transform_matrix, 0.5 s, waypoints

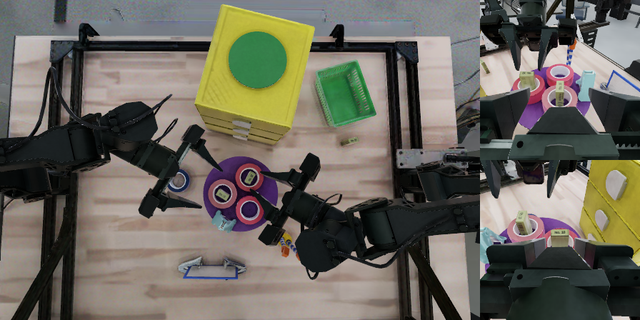R -4 -47 158, 45 75 -48, 86 -51 0, 37. L -10 61 179, -48 -80 -36, -86 51 1, 78. Camera 1 3 699, 8 -2 -100, 0 -100 2
right matrix: 0.246 0.861 0.445 -0.004 0.418 -0.509 0.753 -0.047 0.875 0.001 -0.485 0.158; gripper: 0.037
left matrix: -0.176 -0.862 -0.476 -0.010 -0.315 0.507 -0.802 0.061 0.933 0.009 -0.361 0.179; gripper: 0.078

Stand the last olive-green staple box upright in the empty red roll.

right matrix: 0.247 0.861 0.445 -0.005 0.419 -0.509 0.752 -0.049 0.874 0.000 -0.486 0.198; gripper: 0.079
left matrix: -0.175 -0.862 -0.476 -0.010 -0.316 0.508 -0.802 0.061 0.933 0.010 -0.361 0.178; gripper: 0.079
